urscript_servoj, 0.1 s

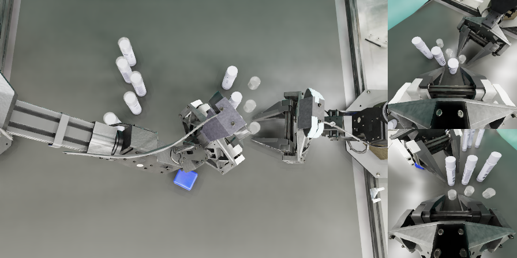R joints 4 15 79 9 -63 0, 8 -175 15, 7 85 -53, 100 -8 0, 37. L joints -11 34 4 70 36 -102, 7 -105 43, 46 -61 -65, -80 -60 0, 42. Camera -137 -3 677, 21 -3 -98, 1 -100 4
servoj([0.0716, 0.2645, 1.3829, 0.1553, -1.0940, 0.0087]) # right
rq_move(86) # right
servoj([-0.1906, 0.5983, 0.0667, 1.2288, 0.6295, -1.7744]) # left
rq_move(67) # left

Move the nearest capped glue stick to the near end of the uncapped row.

servoj([0.0790, 0.0975, 1.4225, 0.1791, -0.9694, -0.0196]) # right
rq_move(80) # right
servoj([-0.2061, 0.5074, 0.0802, 1.1313, 0.6714, -1.6660]) # left
rq_move(63) # left
